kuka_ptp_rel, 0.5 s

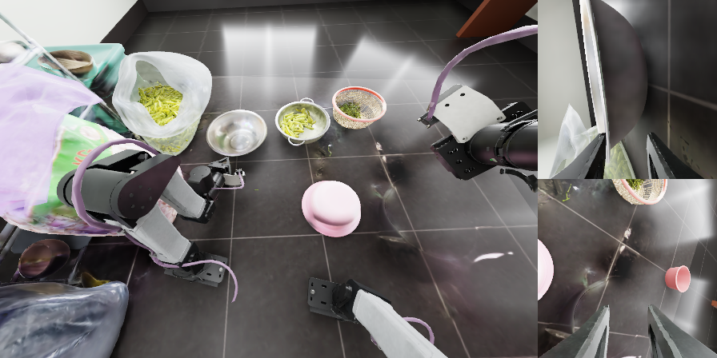R joints -13 76 92 -63 1 -60, 333 -312 351, 66 -18 -73, 49 -63 60, 29. L joints 1 109 13 77 0 90, 368 237 68, 94 1 -33, -33 -1 -94, 30. Camera 68 -12 604, 43 11 -89, 20 -98 -3

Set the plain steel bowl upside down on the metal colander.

R: GRIP(29.7)
L: PTP_REL {A1 -0.20, A2 0.02, A3 0.19, A4 -0.23, A5 -0.28, A6 -0.15}
L: GRIP(29.8)
